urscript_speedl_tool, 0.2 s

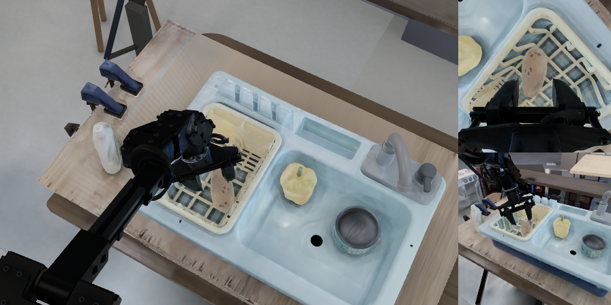R -24 736 344, 23 97 6, -95 24 -22, 41. Camera 840, 0 89 46, 100 0 0

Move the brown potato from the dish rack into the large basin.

speedl(in_tool([0.005, -0.013, 0.090, 0.05, 0.00, 0.05]), a=5)
rq_move(65)
